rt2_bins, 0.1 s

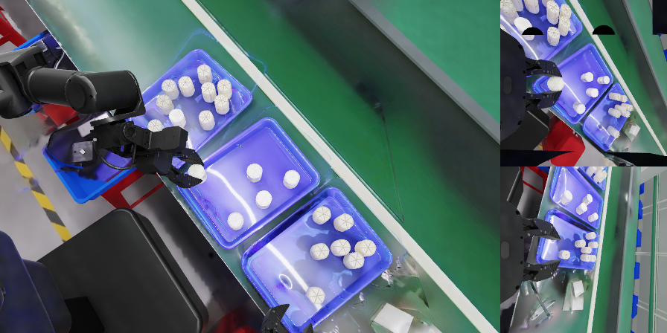R 403 -344 154, 65 17 -74, 26 -97 0, 56. L 408 71 121, 40 -31 -86, -63 -77 -1, 36. Camera 374 -209 1021, 16 23 -96, 82 -58 0

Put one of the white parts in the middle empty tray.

0 128 128 128 128 128 128 122 129 130 115 129 127 127 255
